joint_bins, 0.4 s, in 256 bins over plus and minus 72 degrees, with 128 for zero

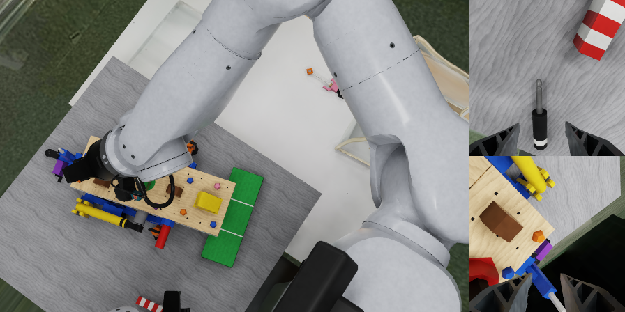R joints 18 -66 -48 -109 5 26 17, 452 -1 298, 52 33 -79, 31 78 54, 20. L joints -8 -50 61 -127 174 -15 31, 146 126 176, -22 -15 -97, 55 -84 0, 33. Camera 124 22 1240, 13 -19 -97, -83 -56 0

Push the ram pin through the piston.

128 128 128 128 128 128 128 61 131 117 134 133 122 127 116 108
